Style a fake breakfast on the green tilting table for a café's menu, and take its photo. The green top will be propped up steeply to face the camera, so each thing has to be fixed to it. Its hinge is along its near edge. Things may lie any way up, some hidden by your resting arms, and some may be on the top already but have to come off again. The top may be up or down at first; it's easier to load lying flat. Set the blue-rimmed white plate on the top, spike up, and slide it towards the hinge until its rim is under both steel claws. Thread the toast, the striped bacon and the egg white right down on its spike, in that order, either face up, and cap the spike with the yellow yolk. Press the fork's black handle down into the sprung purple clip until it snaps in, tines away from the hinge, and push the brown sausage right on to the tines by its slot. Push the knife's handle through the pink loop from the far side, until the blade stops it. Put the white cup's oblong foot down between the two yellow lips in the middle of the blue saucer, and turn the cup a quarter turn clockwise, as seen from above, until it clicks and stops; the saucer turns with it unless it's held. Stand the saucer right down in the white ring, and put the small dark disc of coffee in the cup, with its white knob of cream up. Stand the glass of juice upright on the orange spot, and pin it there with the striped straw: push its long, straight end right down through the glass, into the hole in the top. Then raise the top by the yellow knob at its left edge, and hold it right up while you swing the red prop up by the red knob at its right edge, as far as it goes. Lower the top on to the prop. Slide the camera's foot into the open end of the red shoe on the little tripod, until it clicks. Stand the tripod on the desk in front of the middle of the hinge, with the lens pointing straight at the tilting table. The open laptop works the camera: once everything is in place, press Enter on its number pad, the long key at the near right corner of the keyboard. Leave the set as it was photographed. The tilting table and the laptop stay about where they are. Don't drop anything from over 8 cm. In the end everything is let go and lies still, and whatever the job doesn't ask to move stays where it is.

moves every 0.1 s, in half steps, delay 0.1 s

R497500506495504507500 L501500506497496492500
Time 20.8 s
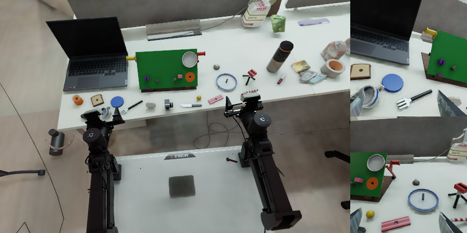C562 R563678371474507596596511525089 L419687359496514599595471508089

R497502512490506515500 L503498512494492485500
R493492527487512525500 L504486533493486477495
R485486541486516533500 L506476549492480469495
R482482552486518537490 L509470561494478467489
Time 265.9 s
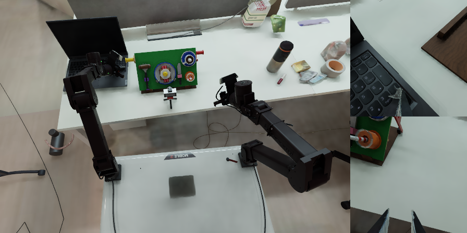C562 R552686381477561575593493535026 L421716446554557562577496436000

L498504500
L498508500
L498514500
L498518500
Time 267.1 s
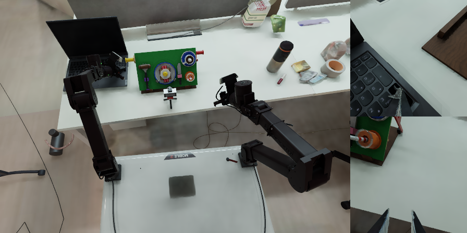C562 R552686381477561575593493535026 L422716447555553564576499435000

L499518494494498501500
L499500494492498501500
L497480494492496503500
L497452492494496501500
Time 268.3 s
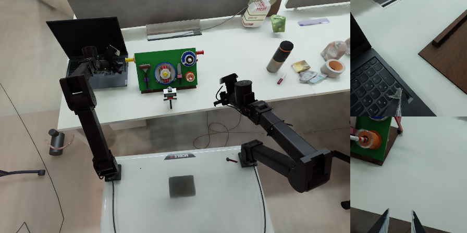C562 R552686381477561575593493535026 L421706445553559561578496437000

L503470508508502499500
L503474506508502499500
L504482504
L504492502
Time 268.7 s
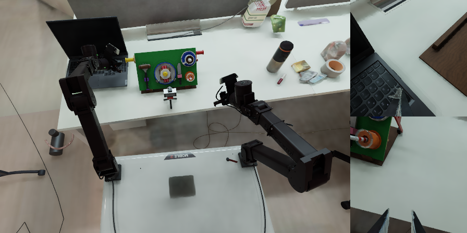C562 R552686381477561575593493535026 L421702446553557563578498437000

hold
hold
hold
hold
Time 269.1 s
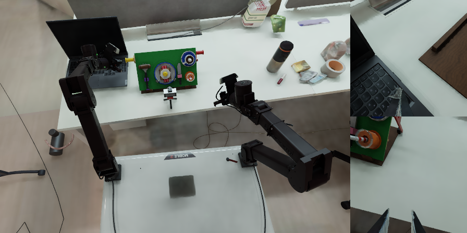C562 R552686381477561575593493535026 L421702446553556563577498437000

L500500498500500500540
L500500498500500500540
L500498500500500500538
L500498500500500500518
L500500500500500500506
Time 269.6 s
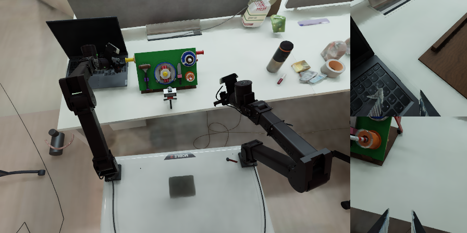C562 R552686381477561575593493535026 L421702446553556563577498437049

hold
hold
hold
hold
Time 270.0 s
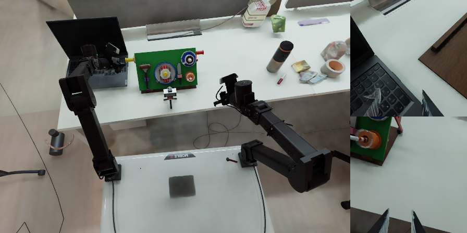C562 R552686381477561575593493535026 L421702446553556563577498437050

hold
hold
hold
hold
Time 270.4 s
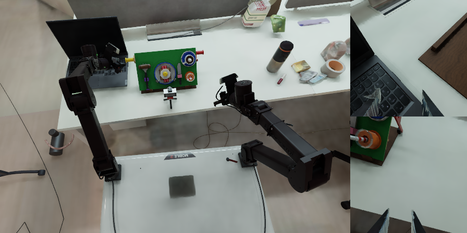C562 R552686381477561575593493535026 L421702446553556563577498437050

hold
hold
hold
hold
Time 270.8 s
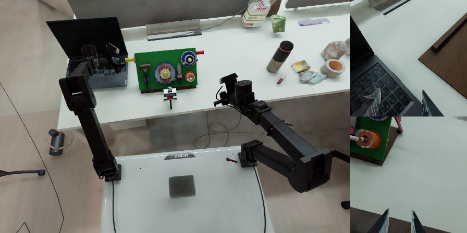C562 R552686381477561575593493535026 L421702446553556563577498437050

done
